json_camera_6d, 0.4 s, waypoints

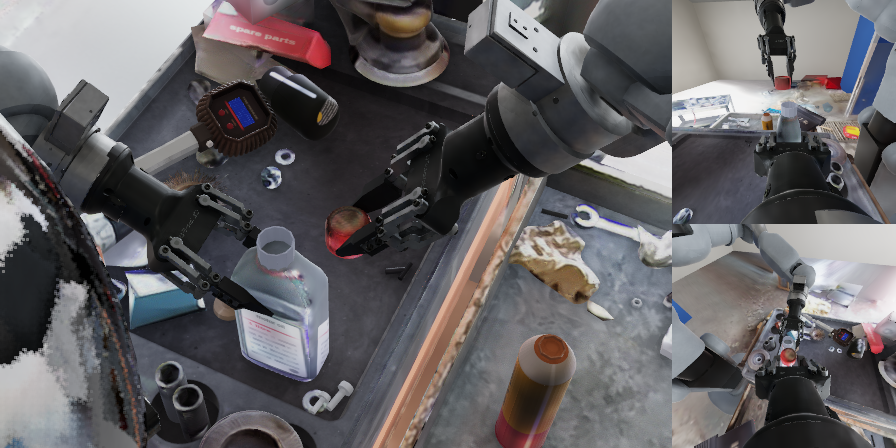R 11 5 732, -64 38 66, 17 -77 61, 37. L -53 58 821, 84 54 12, -39 73 -57, 49. Camera 790, 0 -62 -79
{"right": {"position": [0.011, 0.005, 0.732], "rotation": [-0.745, -0.507, -0.434, 0.172, -0.774, 0.609], "gripper": 0.037}, "left": {"position": [-0.053, 0.058, 0.821], "rotation": [0.389, -0.428, -0.816, -0.387, 0.728, -0.566], "gripper": 0.049}}

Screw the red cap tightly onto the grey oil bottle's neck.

{"right": {"position": [-0.024, 0.000, 0.735], "rotation": [-0.743, -0.507, -0.438, 0.169, -0.774, 0.610], "gripper": 0.000}, "left": {"position": [-0.053, 0.058, 0.821], "rotation": [0.388, -0.428, -0.816, -0.387, 0.728, -0.566], "gripper": 0.006}}
